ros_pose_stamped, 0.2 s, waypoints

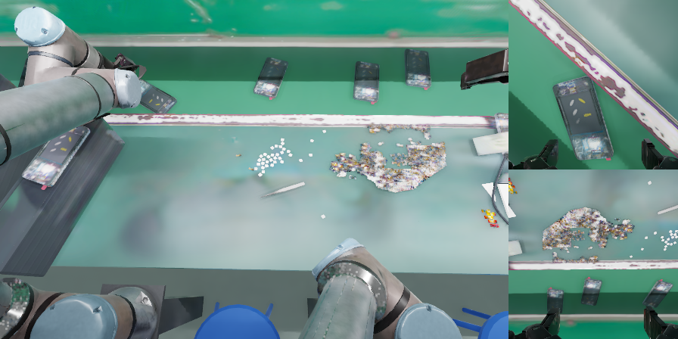R 373 -370 427, 50 -2 -87, 1 100 -1, 87. L 627 402 110, 34 -4 -94, -62 74 -26, 88. Camera 71 -16 754, 41 2 -91, 2 -100 -1
right_pose: {position: {x: 0.3730, y: -0.3702, z: 0.4272}, orientation: {x: 0.005, y: 0.966, z: -0.008, w: 0.257}}
right_gripper: {position: 0.0874}
left_pose: {position: {x: 0.6269, y: 0.4019, z: 0.1102}, orientation: {x: -0.352, y: 0.919, z: -0.083, w: 0.153}}
left_gripper: {position: 0.0876}

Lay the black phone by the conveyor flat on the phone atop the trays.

left_pose: {position: {x: 0.6860, y: 0.3841, z: 0.0361}, orientation: {x: -0.457, y: 0.872, z: -0.108, w: 0.141}}
